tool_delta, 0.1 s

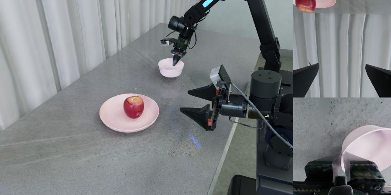R 137 571 1102, -29 96 -2, -45 -15 -88, 3. L 110 393 542, -92 13 36, -36 0 -93, 85. Camera 628, 0 57 82, 100 0 0

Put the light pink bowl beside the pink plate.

R499502499500500500497
